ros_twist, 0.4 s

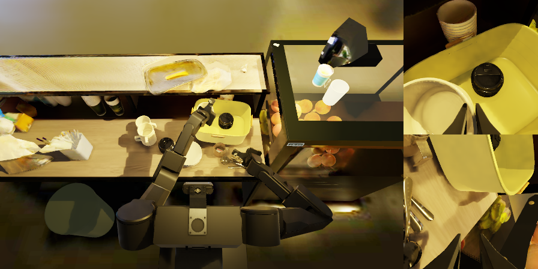R 427 -250 144, 78 -1 -63, 58 -39 72, 19. L 623 -54 219, 67 -43 -60, -59 -81 -7, 9. Camera -122 -27 1280, 50 2 -87, 1 -100 -2

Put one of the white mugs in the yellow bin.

right_twist: {linear: {x: -0.174, y: -0.068, z: -0.137}, angular: {x: -0.56, y: -0.23, z: 0.55}}
right_gripper: {position: 0.020}
left_twist: {linear: {x: 0.107, y: -0.055, z: -0.177}, angular: {x: -0.23, y: 0.03, z: -0.19}}
left_gripper: {position: 0.000}
